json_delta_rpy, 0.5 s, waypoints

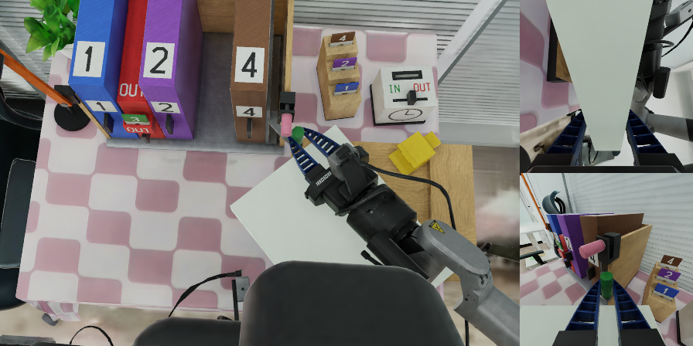R 398 -19 178, 72 67 -21, 68 -73 0, 20. L 127 -76 110, 53 -85 2, -3 1 100, 56. Camera 96 33 1106, 25 1 -97, 5 -100 0

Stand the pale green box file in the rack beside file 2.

{"right": {"position": {"x": 1.4, "y": -3.0, "z": 0.0}, "rotation": {"roll": -0.2, "pitch": 0.0, "yaw": -0.5}, "grip": 0.08}, "left": {"position": {"x": -30.6, "y": 111.8, "z": 6.4}, "rotation": {"roll": 0.3, "pitch": 0.0, "yaw": 21.2}, "grip": 0.39}}
